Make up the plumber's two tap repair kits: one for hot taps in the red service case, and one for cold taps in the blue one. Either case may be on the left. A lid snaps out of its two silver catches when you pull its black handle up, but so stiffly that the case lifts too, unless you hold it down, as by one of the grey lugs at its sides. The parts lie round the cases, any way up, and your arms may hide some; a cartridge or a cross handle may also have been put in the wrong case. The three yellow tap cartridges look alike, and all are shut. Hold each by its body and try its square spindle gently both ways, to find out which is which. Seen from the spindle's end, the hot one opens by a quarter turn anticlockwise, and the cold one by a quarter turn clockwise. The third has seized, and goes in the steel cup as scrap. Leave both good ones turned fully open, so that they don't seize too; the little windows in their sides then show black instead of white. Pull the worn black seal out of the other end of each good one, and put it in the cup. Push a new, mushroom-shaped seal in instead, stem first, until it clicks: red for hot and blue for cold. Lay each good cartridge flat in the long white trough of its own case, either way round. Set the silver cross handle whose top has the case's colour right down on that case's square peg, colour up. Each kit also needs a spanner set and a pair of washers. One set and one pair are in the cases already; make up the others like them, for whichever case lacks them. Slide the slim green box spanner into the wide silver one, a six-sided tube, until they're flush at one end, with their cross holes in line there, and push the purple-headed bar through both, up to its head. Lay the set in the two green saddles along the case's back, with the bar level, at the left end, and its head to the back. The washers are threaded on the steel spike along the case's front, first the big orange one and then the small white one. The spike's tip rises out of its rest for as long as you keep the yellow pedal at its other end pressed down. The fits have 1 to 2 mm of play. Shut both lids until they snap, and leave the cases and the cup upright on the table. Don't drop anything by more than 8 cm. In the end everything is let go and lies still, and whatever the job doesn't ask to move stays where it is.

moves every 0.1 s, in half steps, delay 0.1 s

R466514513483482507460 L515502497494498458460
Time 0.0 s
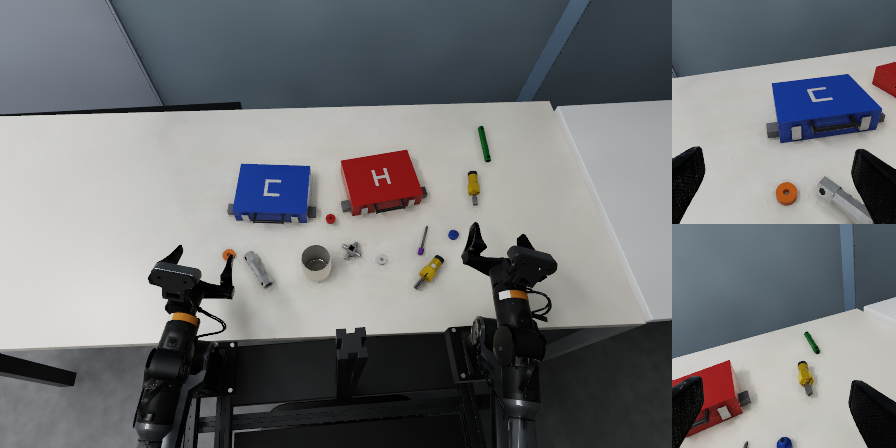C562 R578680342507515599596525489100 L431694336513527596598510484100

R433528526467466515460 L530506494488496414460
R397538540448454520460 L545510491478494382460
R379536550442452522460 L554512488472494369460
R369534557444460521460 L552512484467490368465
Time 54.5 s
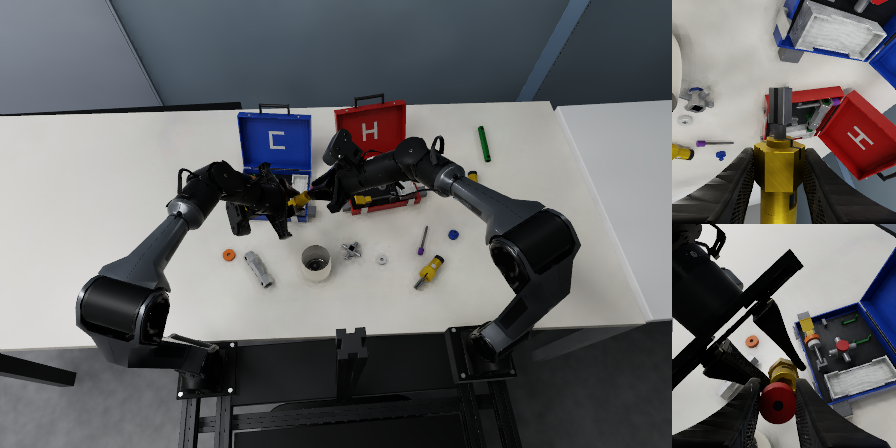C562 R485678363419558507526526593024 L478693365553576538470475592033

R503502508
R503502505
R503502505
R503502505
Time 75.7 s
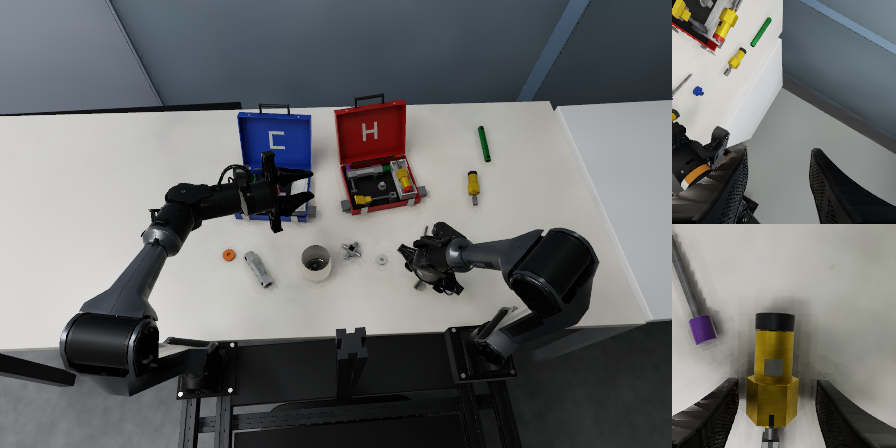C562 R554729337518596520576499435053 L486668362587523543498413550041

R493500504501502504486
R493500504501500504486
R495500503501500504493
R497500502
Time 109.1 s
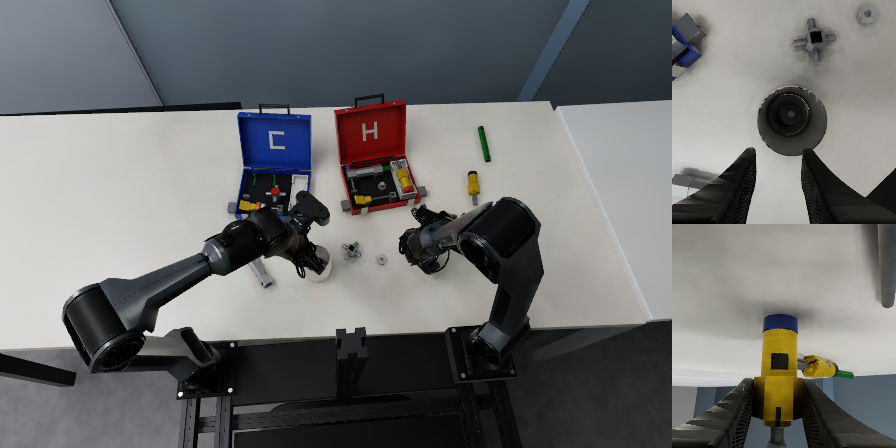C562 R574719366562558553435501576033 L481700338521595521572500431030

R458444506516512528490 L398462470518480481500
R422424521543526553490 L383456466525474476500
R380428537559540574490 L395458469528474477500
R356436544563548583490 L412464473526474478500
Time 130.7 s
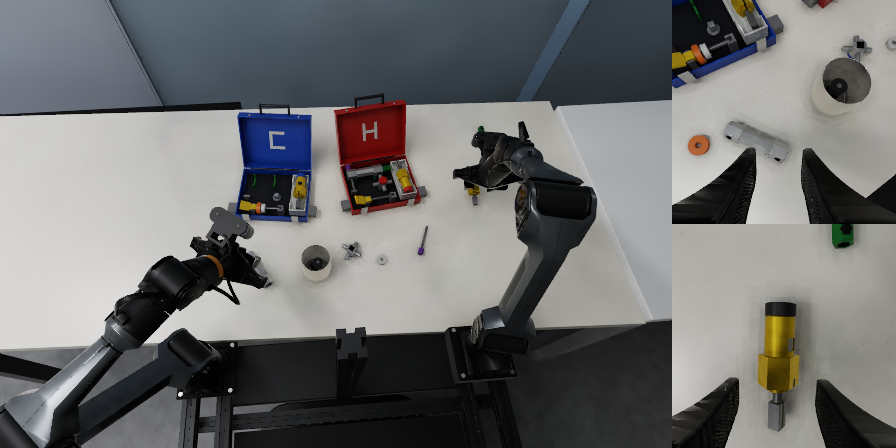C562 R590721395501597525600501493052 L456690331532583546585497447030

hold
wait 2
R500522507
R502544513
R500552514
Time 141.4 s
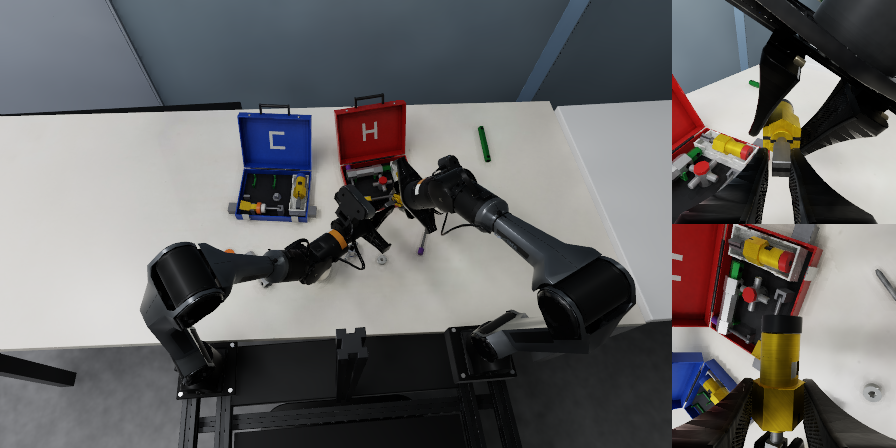C562 R533692368476586545543551426033 L528690362578522559560501420012

L503492498501502502495
L502492499503500501495
L502492499502500499495
L501492502483496485506
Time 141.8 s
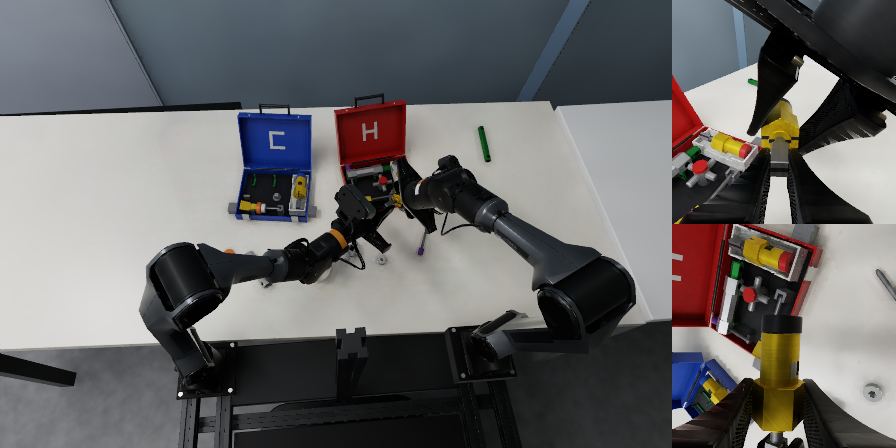C562 R533692368476586545543551426033 L528690362578523559560500420011

L503492501467492472500
L503492501452488460500
L501492502444486453500
L499492503457488464500
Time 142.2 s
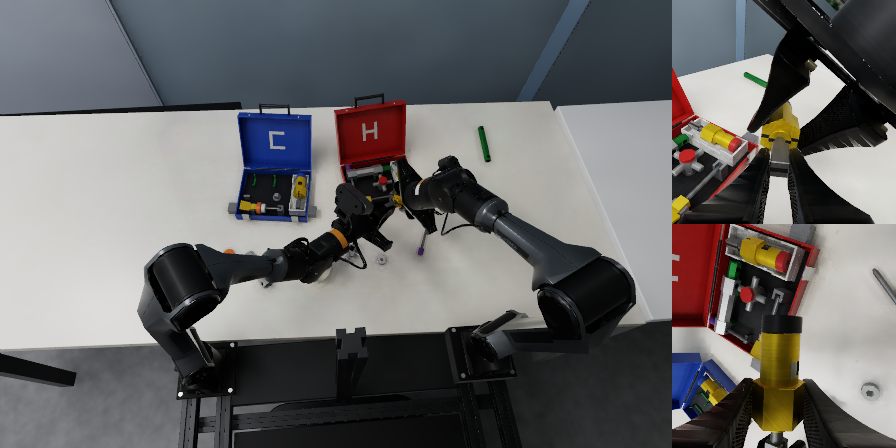C562 R534692368476586544543550425033 L529690361578524557562479424013

L499490506473490475506
L499490506486494486500
L497490507491494487500
L497490507492494488500
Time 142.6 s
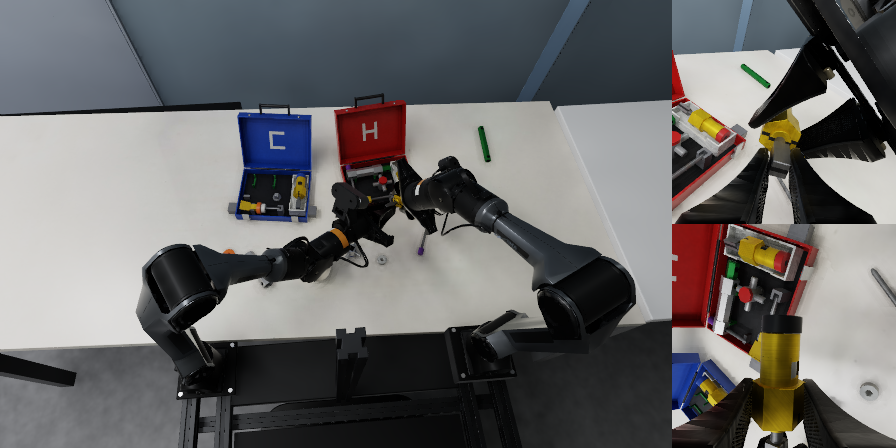C562 R534693368476587544543550425033 L529690361578524557562468428014

L499490506493494490500
L499490506496496491500
L498492504498496494500
L499492503
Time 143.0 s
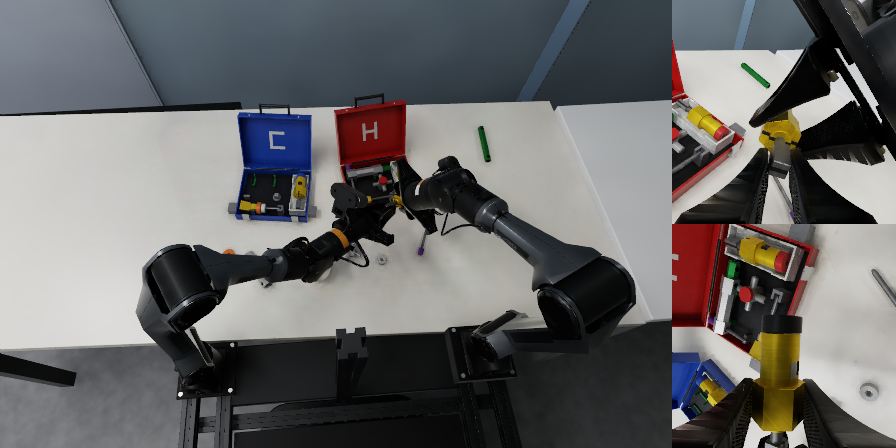C562 R534693368476586544544550425033 L529690361578524558562464430014

L499492503
L499492503
L501492502
L501494502
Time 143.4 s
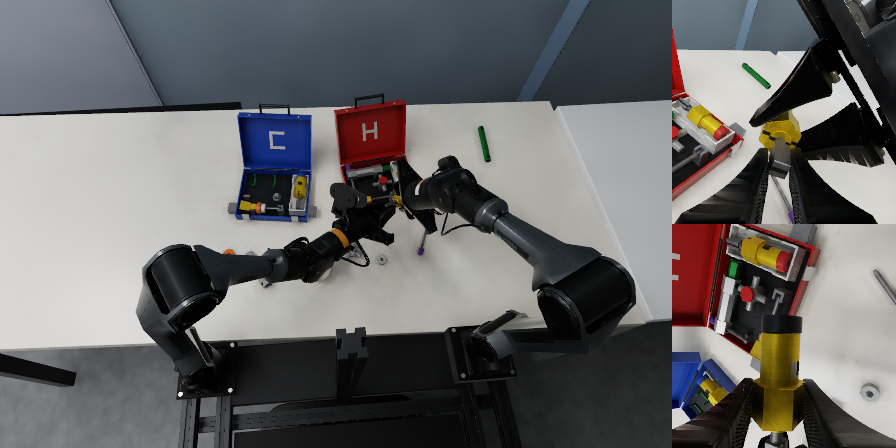C562 R533692368476586545544551426033 L529690361578524558563463431014

L501494502
L500494500
L500496500
L500496500
L500496500
L500496500
hold
L500496500
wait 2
L500498500519506514490
L500500500537510526490
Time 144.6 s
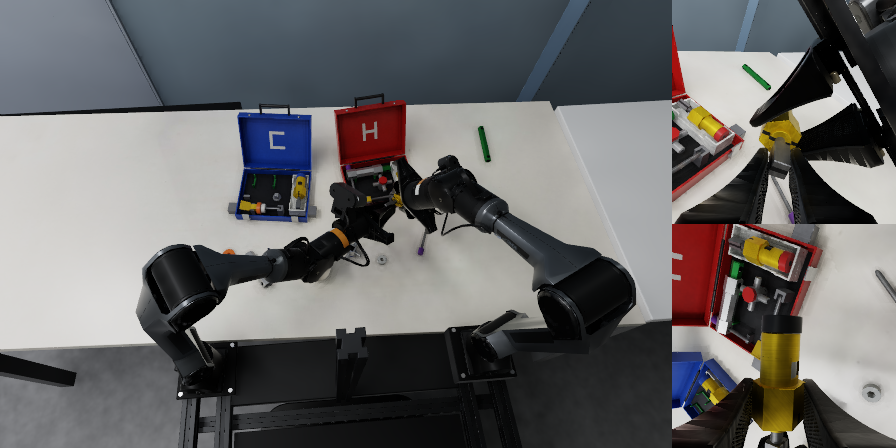C562 R533692368476586545544551426033 L529690361578523558563464431014

L500500500552512537490
R502504499 L500502500559514545490
R502510496 L503508498545512538490
R502512496 L505510497527510525490
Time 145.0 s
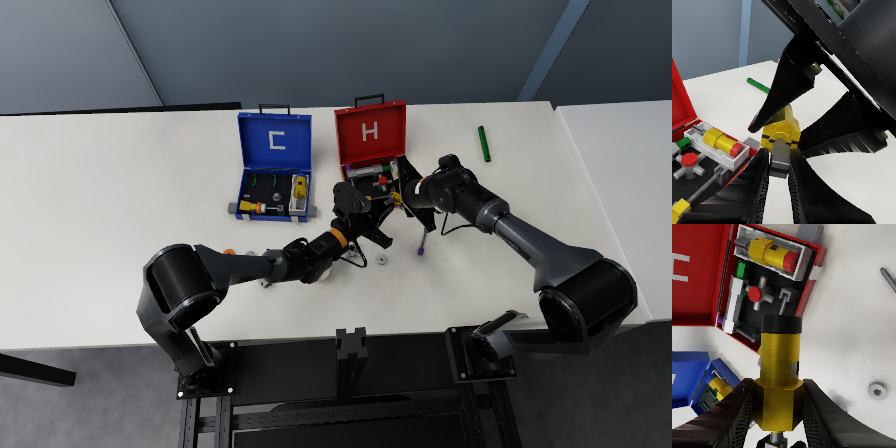C562 R533691369475585546542553426033 L528688362577521560562492422012

R502510496 L505510497512506514490
R502510496 L507510496508504509490
R502510496 L507510496506504508490
R503508498 L505510497506504508490
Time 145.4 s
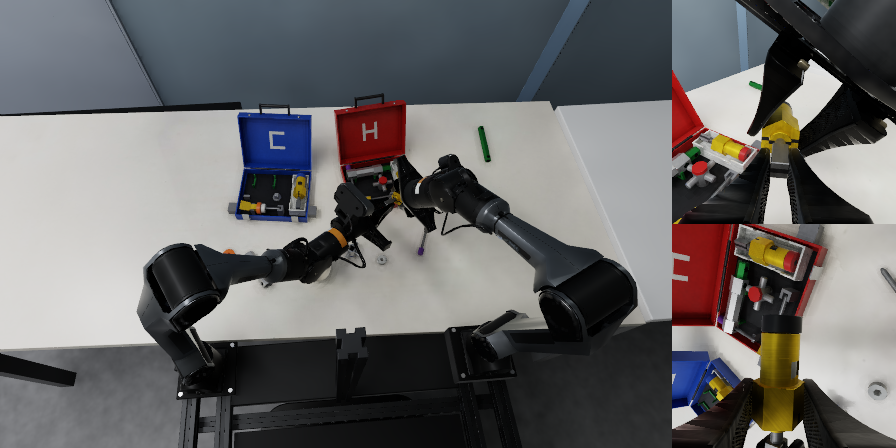C562 R533691369475585546543553426033 L528689362577522560561498421012

R502506499 L503508498503502505490
R501504497 L503508498
L503506498
L502504499
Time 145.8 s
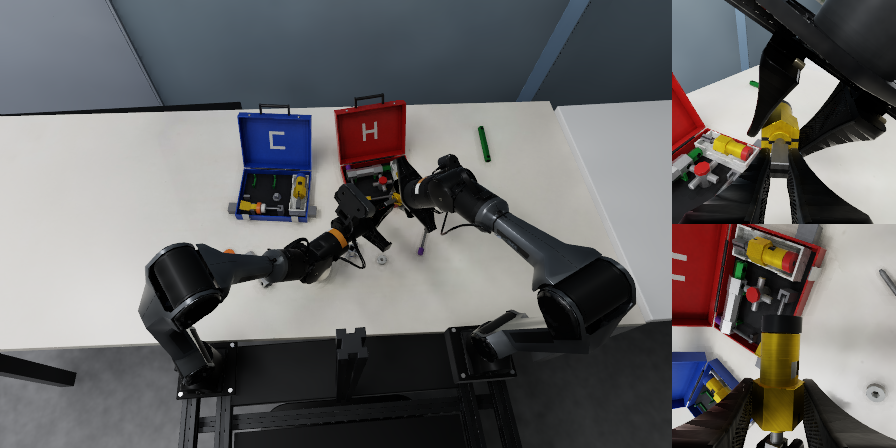C562 R533692369475585546543552426033 L528689362577522559561500421011

hold
hold
R502500499500500500514
R502500499500500500512
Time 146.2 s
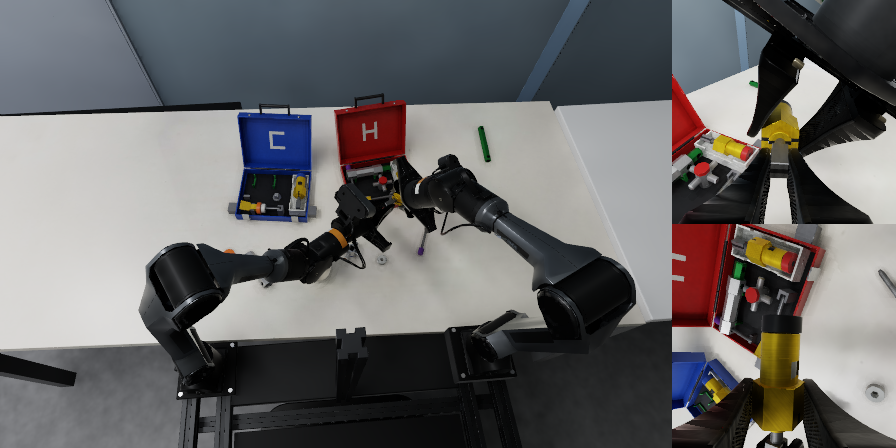C562 R533692369476586545543552426036 L528689362577522559561501421011

R500500500501500502507
R498494504 L499504498
R496494505 L497506499
R496494505 L497506499
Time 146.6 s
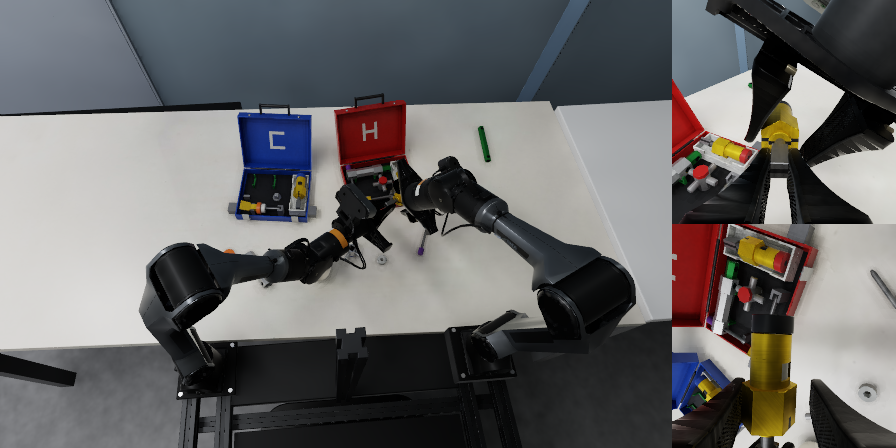C562 R534693368476587544544550426044 L529689362578521559560501420011

R502472492 L498504501
R509450482 L498504501
R524442482508498497500 L497504499
R531442489517494493500 L497506499
R564466524533486473500 L465490487501504519490
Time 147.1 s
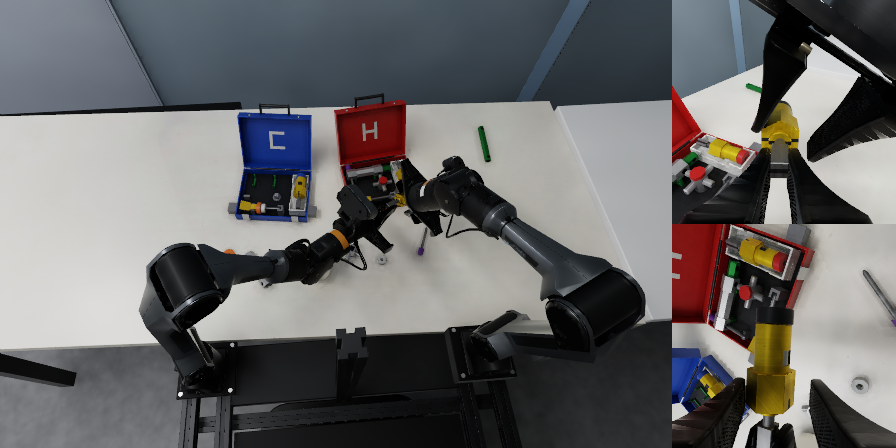C562 R536688364476586545546551427044 L529689361578521558559501420011

R595490555546478454500 L433474473503508534490
R612518581547472442500 L408472456509518559490
R612528595542468438500 L398480446511526577490
R607534602532466440500 L398500441511532591490
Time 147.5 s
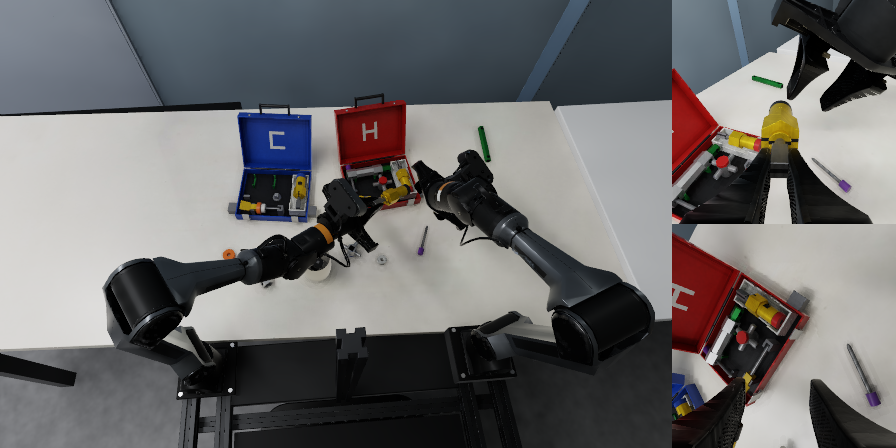C562 R553691373493580560569547445044 L517681357576536555552517416011

R604544601524464443500 L398514441507536596490
R601548601517464450495 L399518443504540599490
R597550598512464453495 L399522443498544598490
R596550599509462460500 L398532441489544594490
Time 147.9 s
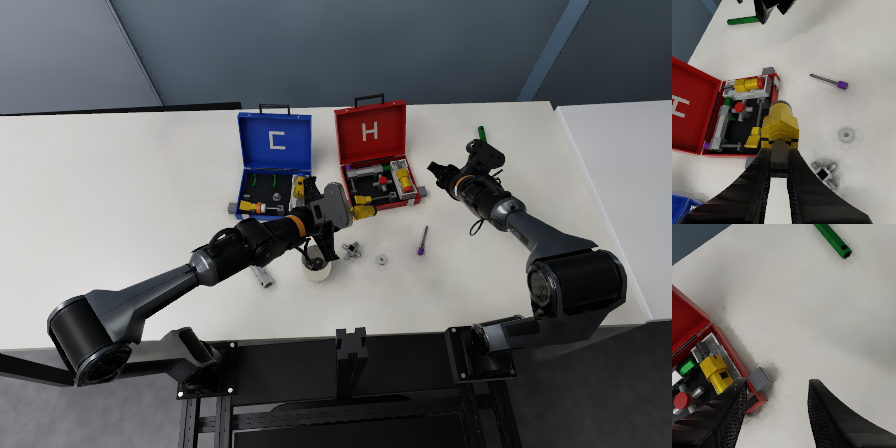C562 R571703387505577564589526462039 L501681348558570542518539410011

R594546603508462466500 L394540443482544594490
R593540609511460473500 L397546447478538585490
R593540609510460476500 L403550449474532576490
R594540608513462479500 L433544465479518551490
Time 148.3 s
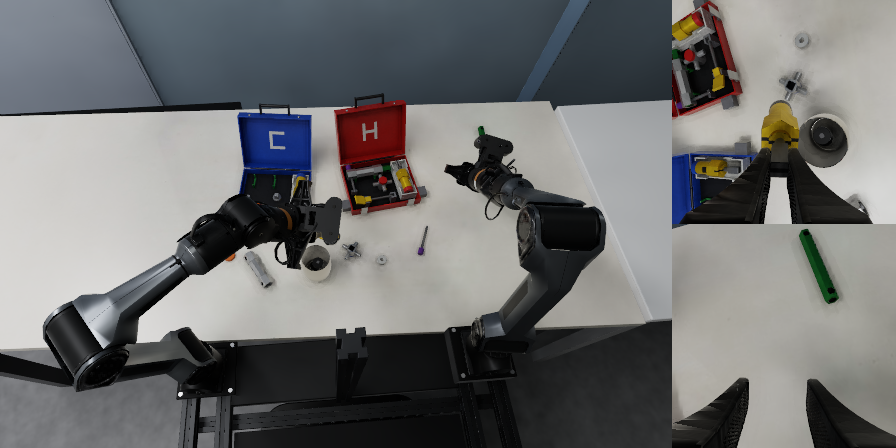C562 R587714402505576565598511481039 L486684341529592526481532407011

R596540604514462481500 L459532479484510530490
R585530590513468484500 L479520490491504516490
R572520579513474487500 L486514493495502511490
R543502553512484492500 L488514493494500509490
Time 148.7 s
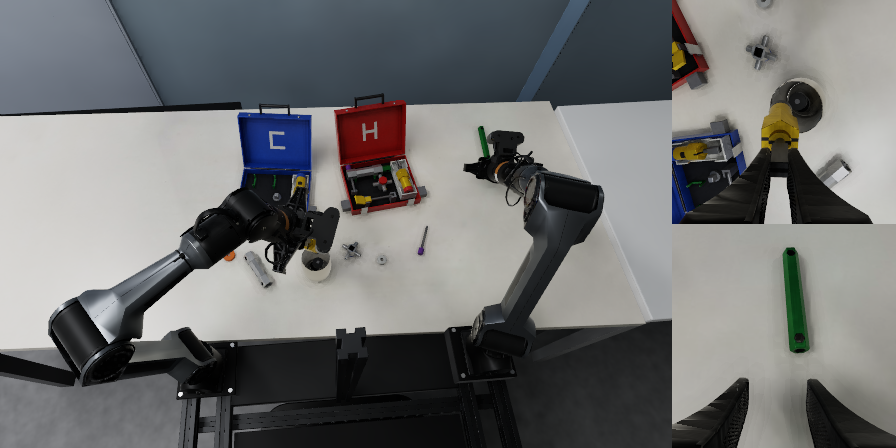C562 R602724415500574568600502498039 L483686339522595521475526407011

R521488534509490496500 L488514493494500509490
R506480520509494499500 L491512494496500508490
R505478518509496499500 L494508494496500505490
R506478516507498500500 L496504498
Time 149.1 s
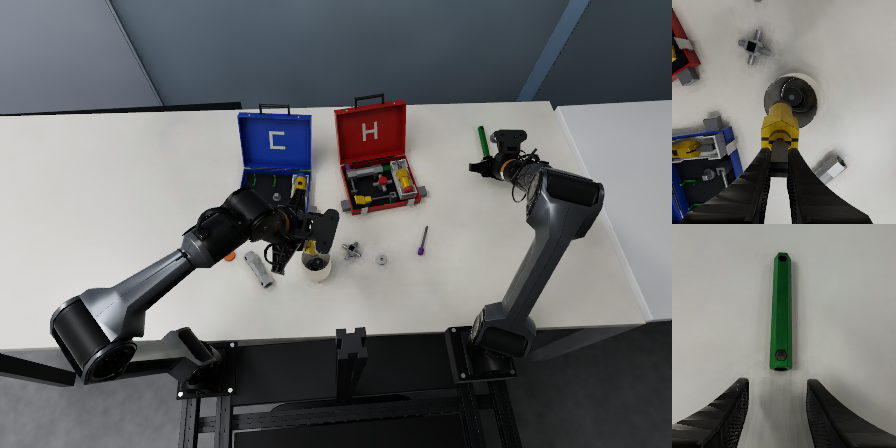C562 R603726417498573568600500502039 L481688338518596519474523406011

R506478516507500500500
R506482513506500501500
R504486509
R501492504
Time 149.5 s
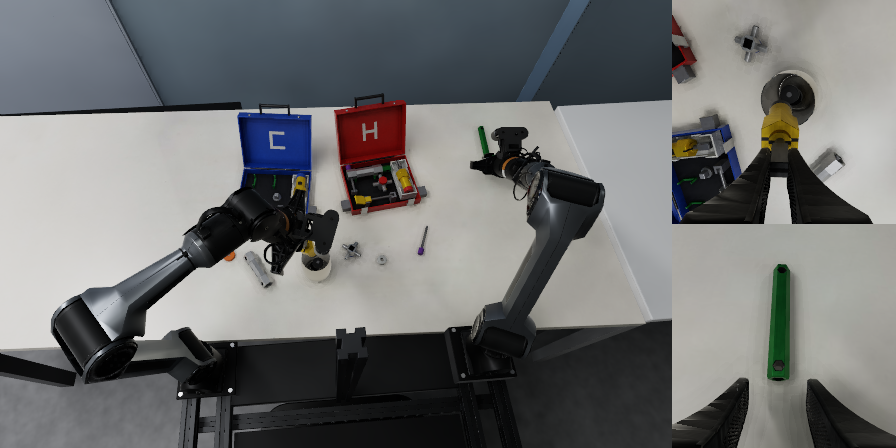C562 R604724419498571570600500502039 L481688338518597518474523406011

R498496501
hold
hold
R498514518 L501522502494500506490
R496528534 L502544503489500512490
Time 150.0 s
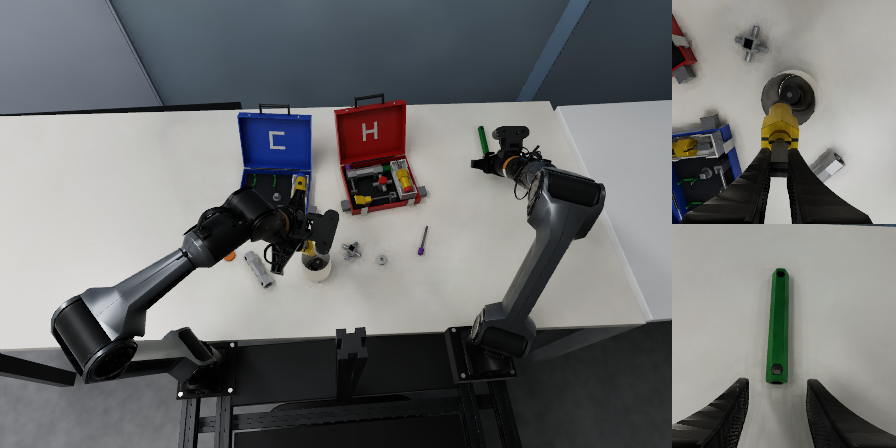C562 R604723420498571571600500502039 L481689338517597518474522406011

R495536539 L502556506484500516490
R493540533 L502556506484500516490
R495528521 L501544504489500512490
R498518508 L501530502493502507490
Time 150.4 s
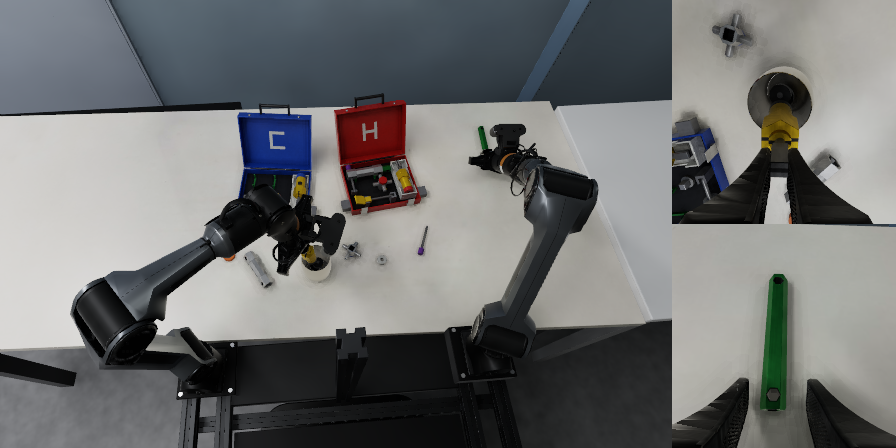C562 R604728425497570571600501503039 L481698339509599509472511405011

R498510501 L503522501
R502508499 L507520500
R502508499499502498485 L512520499
R502508499499502498485 L514522500
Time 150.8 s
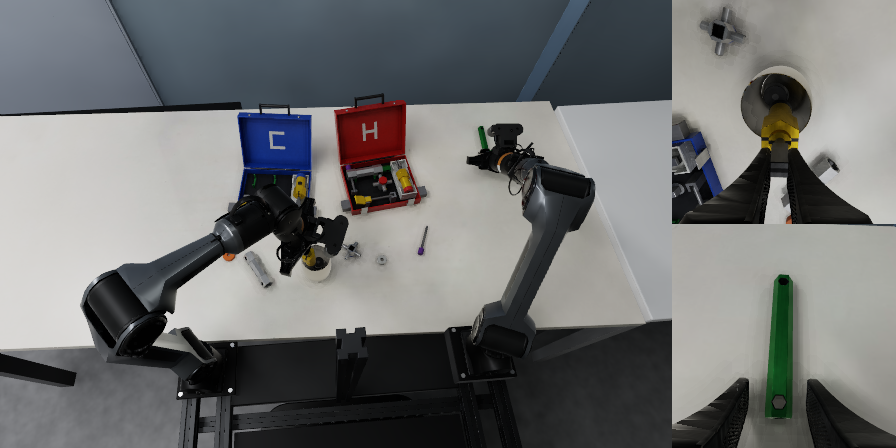C562 R604728426497570571600501503032 L482700339507599508472510404011

R500508500499502498476 L518524498
R499508498499500498482 L517524496
R499506498499500498491 L512518497
R499506498497500499491 L505512497
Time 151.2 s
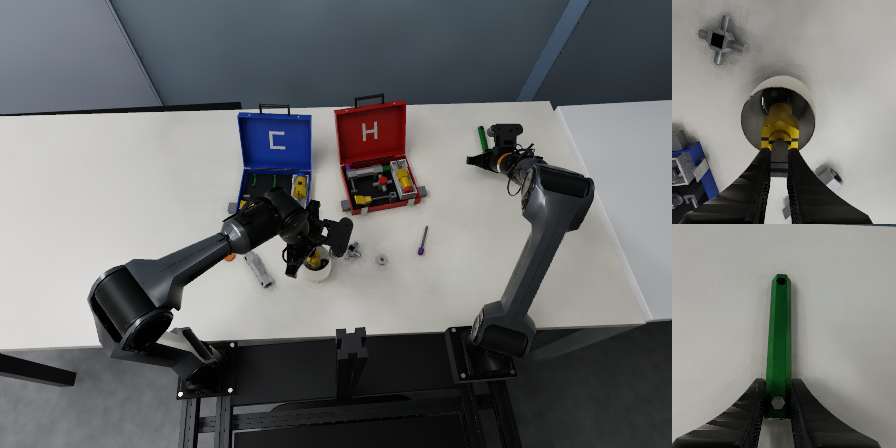C562 R604729426498570571600500503018 L485703339507599507472509404011

R499506496498500501491 L503508498
R501504497 L501506497
R499504498 L501506497
R498504497 L502506499
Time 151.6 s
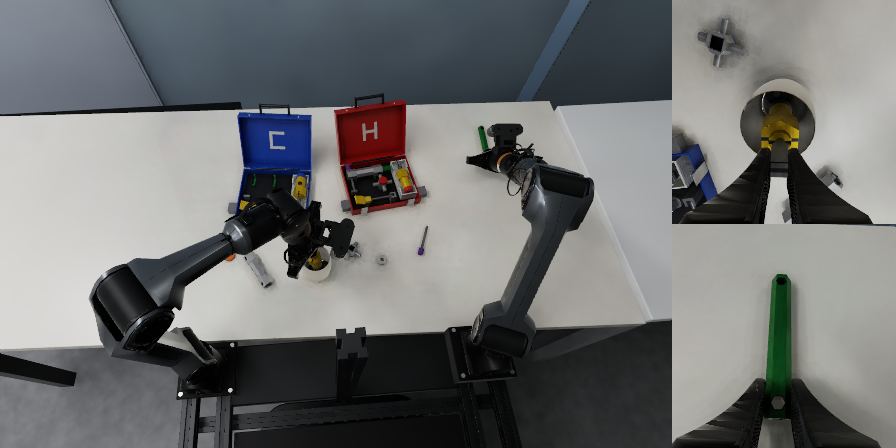C562 R604729426498570571600500502018 L485703339507599507472509404011

R499504498 L502506499
R499504498 L501506497
R499504498 L499504498
R499504498 L498504497
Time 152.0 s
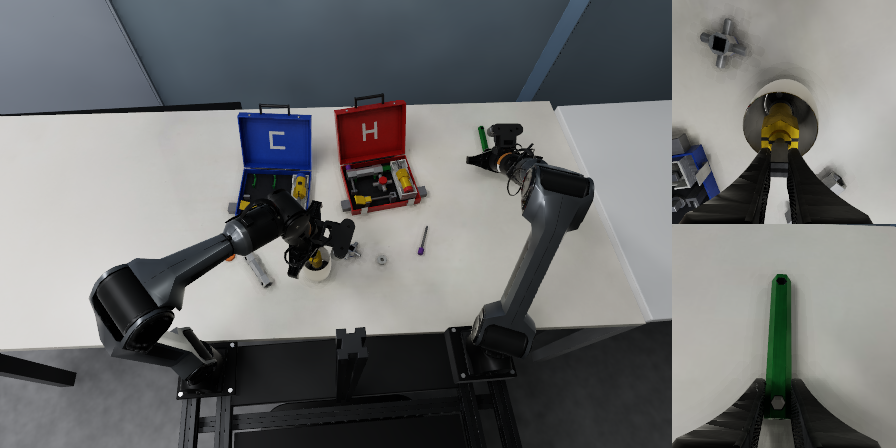C562 R604729426498570571600500502018 L485703340508599509472510405011

L498504497
L498504497
L498504497
L498504497
L498504497
L499504498
L499504498498500501514
L499504498498500501512
L499502498498500501509
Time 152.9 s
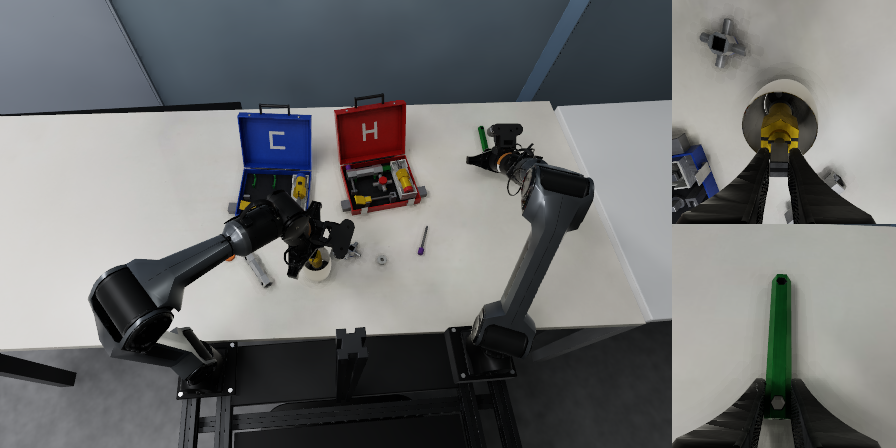C562 R604729426498570571600500502018 L484704339507599508472509405022

L504494502
L505490504
L505492504
L502466503
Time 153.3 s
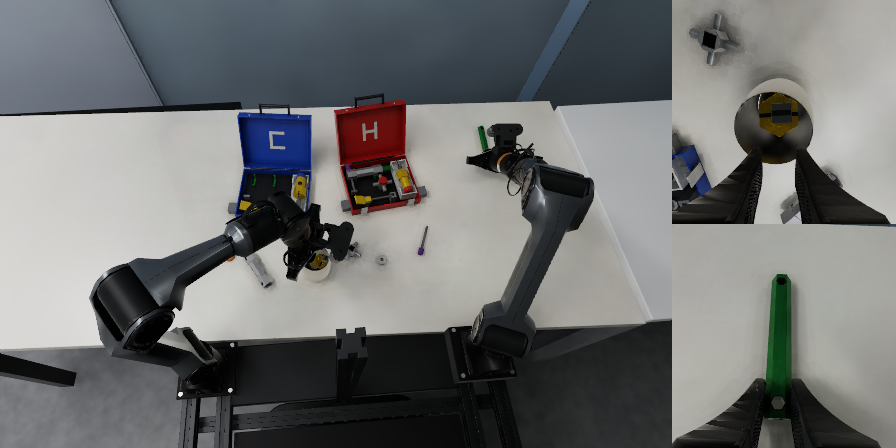C562 R604729426498570571600500502018 L484705339507599508472509405022

L500444500
L484422498502470489500
L468412495503440476500
L452436496499402469500
